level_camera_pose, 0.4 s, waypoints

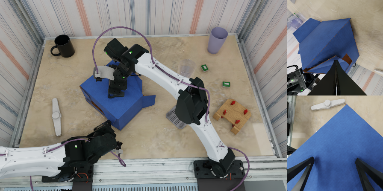R -144 777 483, -50 87 -3, -6 0 100, 90. L -151 831 346, 19 46 87, -77 62 -15, 0. Camera 936, -1 87 50, 100 1 0
R464694371450587497494500600090 L462708337519546587423562485000

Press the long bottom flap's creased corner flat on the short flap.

R465698370453588496494502600091 L467708339521543588426566485000
